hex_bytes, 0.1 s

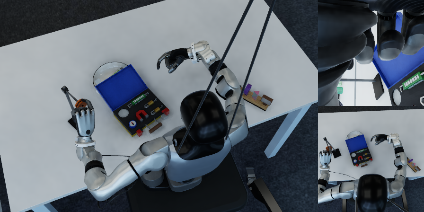R 24 1090 803, -58 -15 -80, -80 27 53, 43, tips -38 67 132, -37 124 131, -32 75 77, -47 78 73, -57 80 60. L -274 1078 635, -34 28 90, 32 -86 39, 39, tips 11 71 133, 10 124 131, 14 82 77, 29 84 75, 42 84 66. Camera 1305, 0 86 51, 100 0 0

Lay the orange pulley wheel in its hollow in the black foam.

8008008008008008007688008008008008008008008008008008008008008008007EE7F97E8800800800FFF800800800800800800800800800800800800800800800
